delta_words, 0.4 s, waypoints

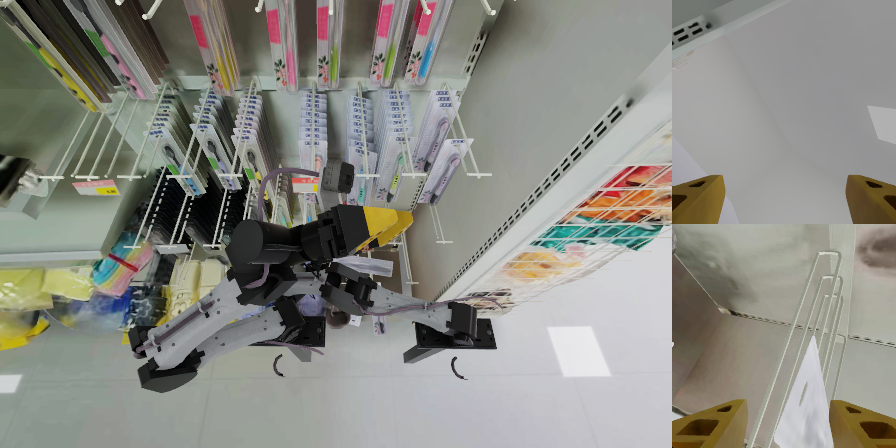R -36 984 397, 55 41 73, 23 -91 34, 41. L 76 339 201, 85 -53 -1, -48 -76 -43, 60. Camera 1382, 0 87 49, 100 0 0

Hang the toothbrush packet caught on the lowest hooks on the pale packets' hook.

R right 7 down 1 away 7 tipaway 5 ccw 3 tipright 3 close 6 L right 0 tipaway 0 close 1
